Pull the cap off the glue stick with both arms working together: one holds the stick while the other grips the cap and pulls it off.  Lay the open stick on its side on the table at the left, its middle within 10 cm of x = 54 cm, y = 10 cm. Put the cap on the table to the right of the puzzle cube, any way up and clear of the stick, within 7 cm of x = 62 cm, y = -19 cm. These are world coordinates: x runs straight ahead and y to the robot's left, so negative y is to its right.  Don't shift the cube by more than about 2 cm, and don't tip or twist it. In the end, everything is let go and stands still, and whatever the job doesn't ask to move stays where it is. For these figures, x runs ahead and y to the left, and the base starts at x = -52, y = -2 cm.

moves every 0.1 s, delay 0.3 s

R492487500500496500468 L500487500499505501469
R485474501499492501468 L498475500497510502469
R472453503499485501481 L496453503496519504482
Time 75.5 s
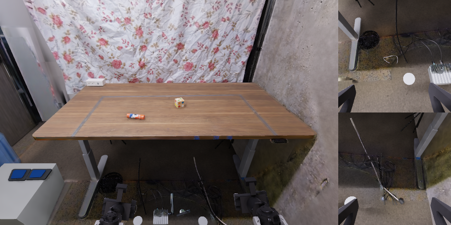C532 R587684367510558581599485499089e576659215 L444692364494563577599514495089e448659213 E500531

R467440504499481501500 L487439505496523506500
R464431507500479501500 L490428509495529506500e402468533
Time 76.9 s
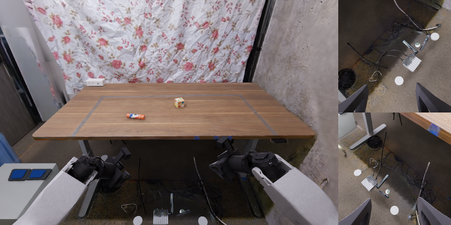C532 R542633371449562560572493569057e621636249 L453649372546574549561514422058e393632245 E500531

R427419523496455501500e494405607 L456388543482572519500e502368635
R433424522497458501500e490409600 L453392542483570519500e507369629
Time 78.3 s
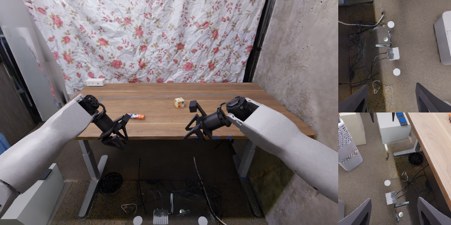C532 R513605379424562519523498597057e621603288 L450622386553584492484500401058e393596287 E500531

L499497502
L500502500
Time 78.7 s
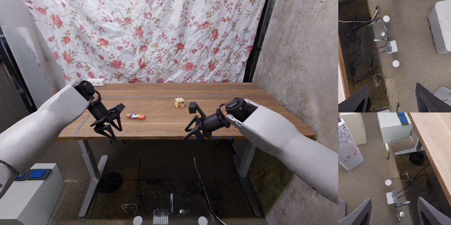C532 R513606379424562518522499597057e620603288 L445613388549587488478499403058e394588292 E500531

hold
B505500500
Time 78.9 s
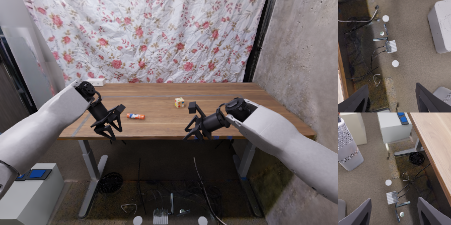C532 R513606379424562518522499597057e620603289 L445614388548587488478499403058e394589292 E500531

B510500500
B515500500
B518500500
B519500500
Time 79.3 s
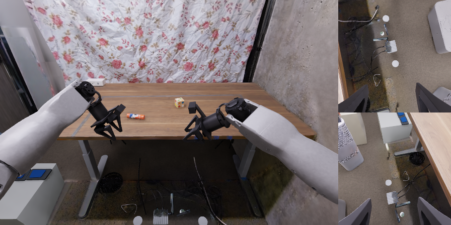C532 R513606379424562518522499597057e620603289 L445614388548587488478499402058e394589292 E500531

B519500500
B519500500
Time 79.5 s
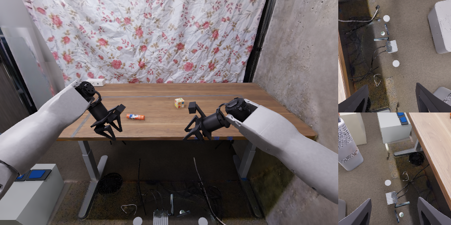C532 R513606380424562518522499597057e620603289 L445614389548587488478499402058e394589292 E500531

B519500500
B520500500
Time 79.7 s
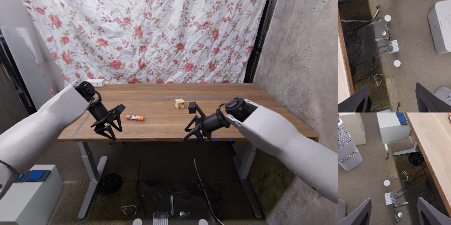C531 R514606379424562518522499598057e622602289 L446613387549587488479499402058e396588290 E500531

B520500500
B520500500
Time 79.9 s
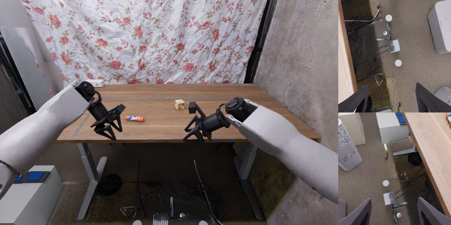C532 R515607379423562517521499598057e623604290 L446615387549587489480499402058e397590290 E500531

B520500500
B519500500
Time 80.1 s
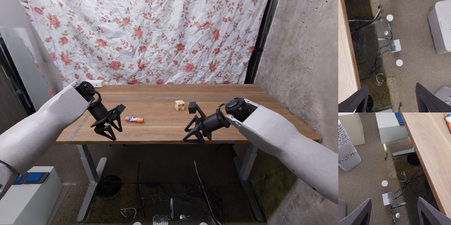C532 R514601379423562517521499598057e622598290 L446609388549587489479499402058e396583290 E500531

B519500500
B519500500
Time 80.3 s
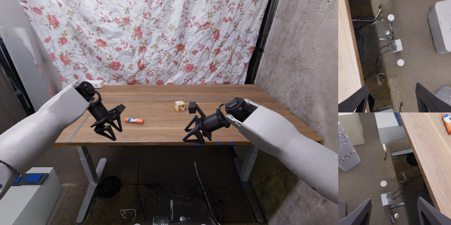C532 R514604377423562517521499598057e622601287 L446612385549587489479499402058e396587288 E500531

B519500500
B519500500
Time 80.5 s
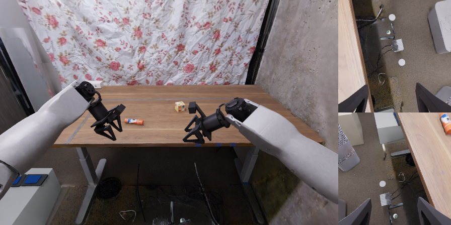C532 R514606380424562518522499598057e623603290 L447614389549587488479499402058e396589292 E500531

B520500500
B520500500
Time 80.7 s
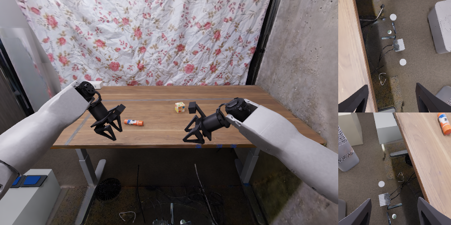C531 R517604377424562518523499597057e624601286 L449612387548587488478499403058e398586290 E500531

B520500500
B520500500
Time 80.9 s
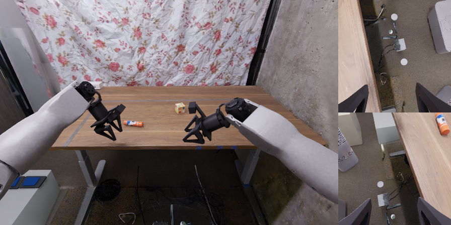C531 R516603382423562517521499598057e625600293 L448610390549587489480499402058e399585292 E500531

B519500500
B519500500
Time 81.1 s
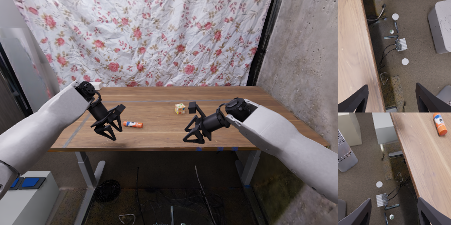C532 R513607376423562517521499598057e622604287 L445615385549587489479499402058e395590288 E500531

B519500500
B519500500
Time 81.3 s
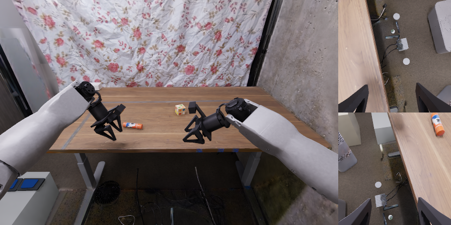C532 R516610376424562518522499597057e624607286 L448617385548587488478499402058e397592289 E500531

B519500500
B520500500
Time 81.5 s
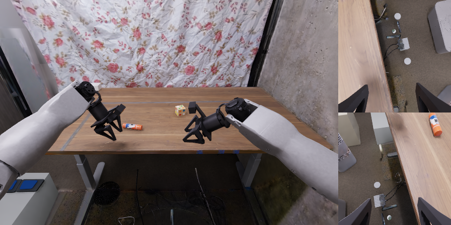C531 R516602380424562518522499597057e623599290 L448610390548587488478499402058e397585293 E500531

B520500500
B520500500
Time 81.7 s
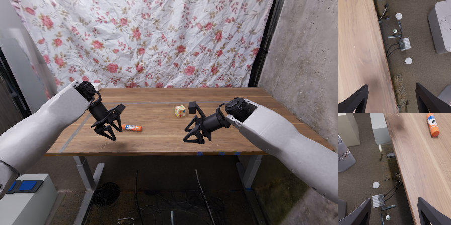C532 R516606377423562517521499598057e625603288 L448613385549587489479499402058e398588288 E500531

B520500500
B519500500
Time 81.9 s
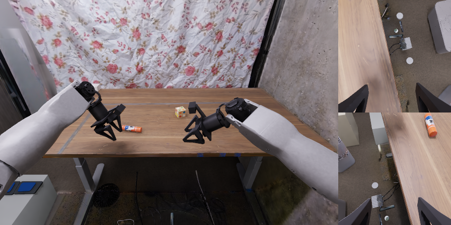C531 R516604378423562517521499598057e624601289 L448612387549587489479499402058e398587290 E500531

B519500500
B519500500
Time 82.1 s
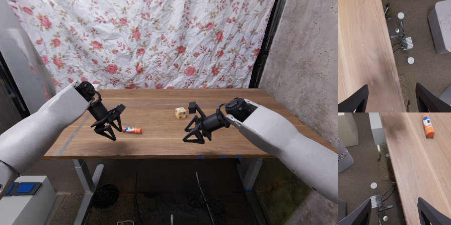C531 R514602382424562518522499598057e622599292 L446610391549587488478499402058e395584294 E500531

B519500500
B520500500
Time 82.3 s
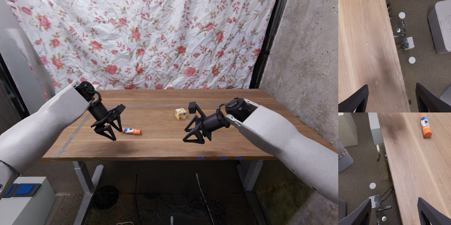C531 R513604380423562517521499598057e623600291 L445611388549587489480499402058e396586290 E500531

B520500500
B520500500
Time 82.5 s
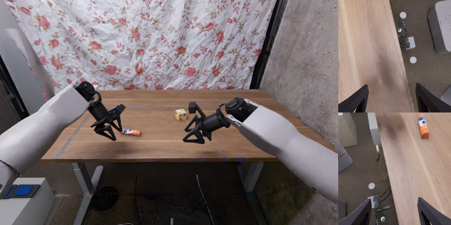C531 R519606379423562517521499598057e627603290 L451613388549587489479499402058e401588291 E500531

B519500500
B519500500
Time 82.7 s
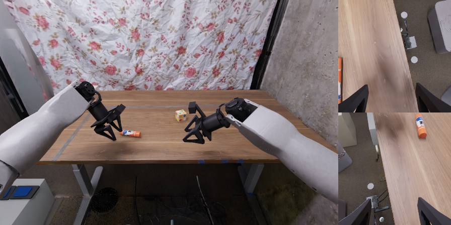C532 R512607378424562518523499597057e619604287 L445615387548587488478499403058e393589291 E500531

B519500500
B519500500
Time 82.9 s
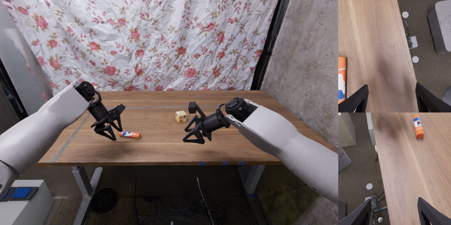C531 R512604379423562517521499598057e620601290 L444612388549587489479499402058e394587290 E500531

B520500500
B520500500
